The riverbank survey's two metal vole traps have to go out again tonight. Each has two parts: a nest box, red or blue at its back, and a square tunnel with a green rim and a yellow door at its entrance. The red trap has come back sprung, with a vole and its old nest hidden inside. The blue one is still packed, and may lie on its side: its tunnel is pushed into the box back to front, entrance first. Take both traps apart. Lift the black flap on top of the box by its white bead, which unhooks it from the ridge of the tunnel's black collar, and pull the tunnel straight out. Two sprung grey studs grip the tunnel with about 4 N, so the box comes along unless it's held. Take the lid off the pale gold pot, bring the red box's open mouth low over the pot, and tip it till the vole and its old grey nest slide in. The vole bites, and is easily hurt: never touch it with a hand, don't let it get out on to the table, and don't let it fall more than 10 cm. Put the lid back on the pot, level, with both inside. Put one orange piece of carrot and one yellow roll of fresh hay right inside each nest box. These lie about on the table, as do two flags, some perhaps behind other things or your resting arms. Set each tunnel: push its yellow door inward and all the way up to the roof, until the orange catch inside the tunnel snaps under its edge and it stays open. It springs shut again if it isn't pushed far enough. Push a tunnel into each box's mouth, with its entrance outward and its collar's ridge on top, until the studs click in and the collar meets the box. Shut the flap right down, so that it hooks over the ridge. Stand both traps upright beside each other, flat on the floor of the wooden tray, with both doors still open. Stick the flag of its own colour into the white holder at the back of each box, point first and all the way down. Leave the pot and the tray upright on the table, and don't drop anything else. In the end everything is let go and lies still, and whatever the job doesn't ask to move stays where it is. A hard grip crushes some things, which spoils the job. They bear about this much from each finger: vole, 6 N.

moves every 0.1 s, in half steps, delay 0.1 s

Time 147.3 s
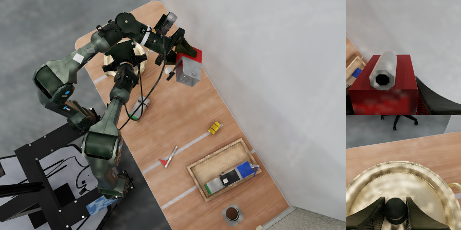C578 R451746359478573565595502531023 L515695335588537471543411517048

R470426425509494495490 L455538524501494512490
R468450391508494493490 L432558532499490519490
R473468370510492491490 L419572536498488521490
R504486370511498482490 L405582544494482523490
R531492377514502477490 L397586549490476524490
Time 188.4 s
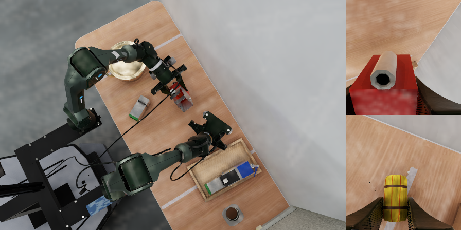C578 R538767287527590534582498442026 L509757324564554446577460550048

R479424498458448469490 L525524516498512494490
R479424498455446467490 L519522507504510491490
R479422498455446467490 L515518502507508488490
R479422498455446467490 L512512492510502485490
R479420498455446467490 L513508486511498486490
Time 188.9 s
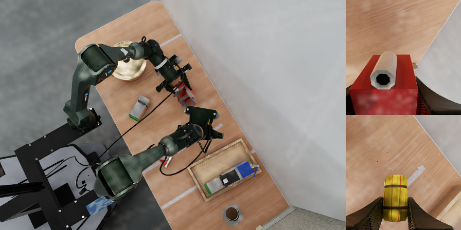C578 R530755285531594517594472482026 L513761327564551443577455545048

R477420498455444467490 L507506473510494491490
R477420498455442467490 L505498461510494493490
R477422500456444469490 L506490448505492496490
R477424500456444469490 L505488440501490502490
R484434501463454473490 L507488444495490506490
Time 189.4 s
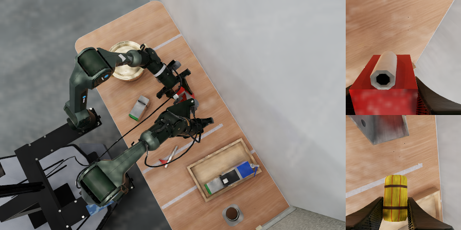C578 R523742284543590501586459530026 L514761321569551449572449547048

R490444501472464477490 L504490451493492506490
R499460502485478486490 L504494472495494506490
R504474505495488489490 L502498485
R506482507500494494490 L502500493
R509482508502496493490 L501500496
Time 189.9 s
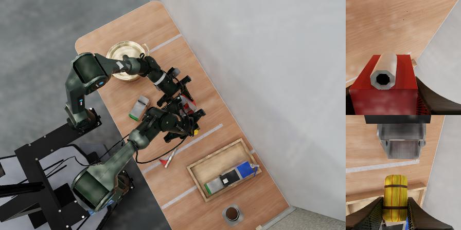C578 R520736283551586496575458552026 L514759314570552451571452551048

R509482508502496493490 L500500494
R509482508502498493490 L500500494
R507484508503498495490 L500500494
R506488507
R506490505
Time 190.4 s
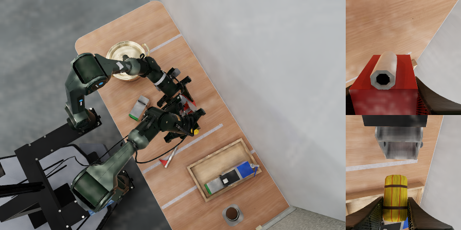C578 R520735283552585496573457553026 L514759313570552451571452551048

R504494505
R503496503
hold
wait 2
R499516517
R496530528
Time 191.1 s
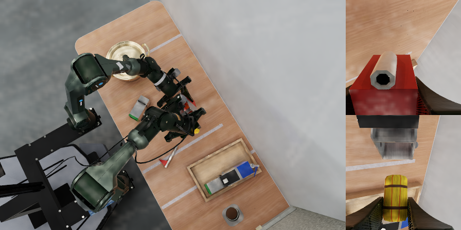C578 R521734284553585497573456553026 L514759313570552451571452551048

R495538533502500499490
R494540529
R492538523
R493536519
R493530512
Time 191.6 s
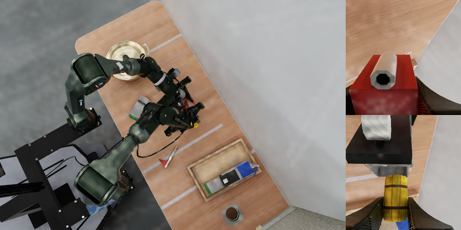C578 R520738290555584499572454552026 L514759313570552451571452551048

R494528508
R494526508
R493528510
R493528510
R494524508
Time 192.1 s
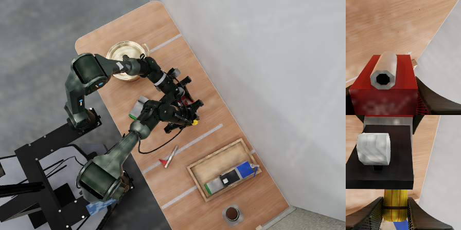C578 R520741293554584499572454552026 L514759313570552451571452551048

R495520504
R496516501
R496514499
R496514499
R496514499499502502514
R496514499499502502514
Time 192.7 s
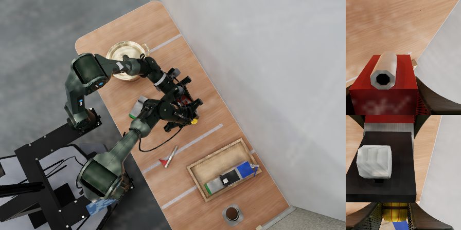C578 R520742294554584499572454552027 L514759313570552451571453552048

R497510497499502502511
R497508497
R497506497
R497506497
R498504499
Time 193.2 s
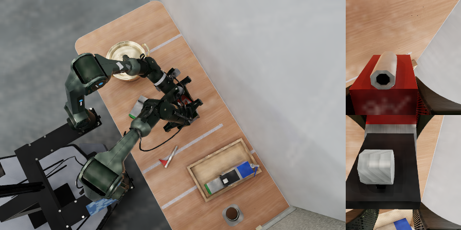C578 R519744294554584498573455552038 L514759313570552451571453552048

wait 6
R501490489
R503482480 L501500502
R492472471505506503500 L499498504
R479464464509512504500 L500498508501500498490
R439468478524528510511 L500492521505498494490
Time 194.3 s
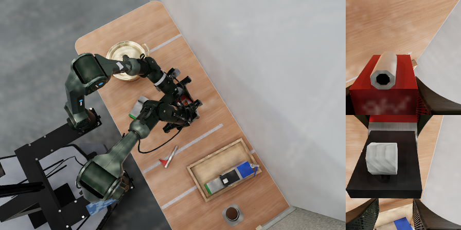C578 R518741292553585500573454551038 L514759313570552451571453551048

R407478496536542515511 L501488533507496494490
R380488510545550520515 L502484543510494491490
R370492517552554520511 L502482549512492490490
R370502519555554524514 L503480553513494488490
R375512522556554527510 L505478555513492488490
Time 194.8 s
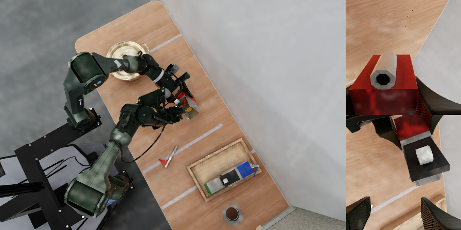C578 R498738293546588509587453516061 L514758318573552455569448551048

R379530529554552536508 L507478554513492488490
R380542539553550541500 L509476552514492490490
R384556544547548547500 L508478550514494490490
R386564546542548550500 L508478548512494490490
R407556539532540545500 L505484540510494493490
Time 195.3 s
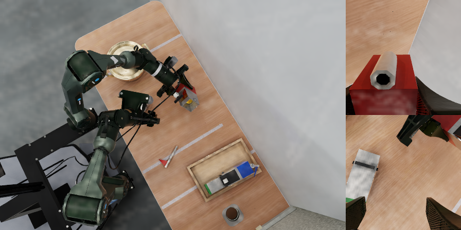C578 R473747299530592526593478471070 L514755326577550461564441550048

R428548531523532537500 L505486532508494493490
R459528518515518523500 L505488524507496494490
R480512510508510512500 L506490521505496496490
R493502506504504505500 L506492519505496496490
R497500503 L505492517503496497490
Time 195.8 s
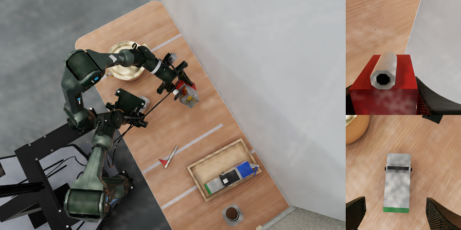C578 R462754303518593533588500453070 L514754329578550463562439549048

R497500503 L505492517
R497500503 L505492517
L504492513
L503496510
L501498504
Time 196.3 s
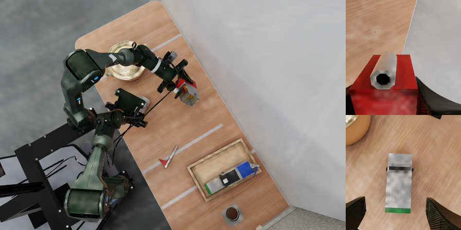C578 R461754304517593533588501453070 L515753330579549465561437549048

hold
hold
hold
R504512505
R507522510
R511544518499502498500
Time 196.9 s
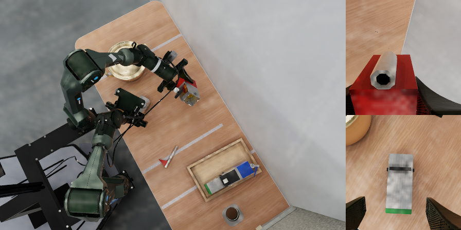C578 R461755304517593534588501453070 L515753331580549465560437549048

R517558524501504498500
R522562525501506498500
R524558524
R520546519
R517536516
